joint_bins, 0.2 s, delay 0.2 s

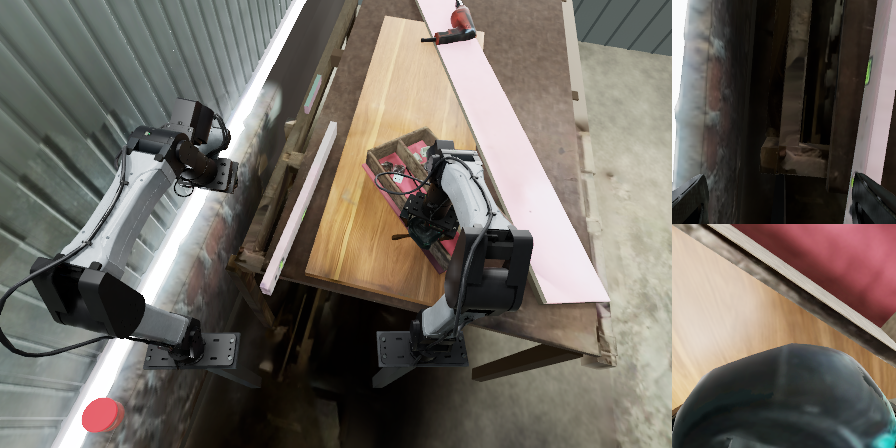R joints -3 90 70 -72 0 24, 263 -286 158, -3 0 -100, -47 -88 2, 84. L joints -13 85 85 -67 -2 -4, 329 198 268, 40 -6 -91, -15 -99 0, 68. Camera -145 -45 922, 48 -2 -87, -1 -100 2

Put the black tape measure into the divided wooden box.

120 132 132 128 128 139 110 118 143 131 136 127 124 176
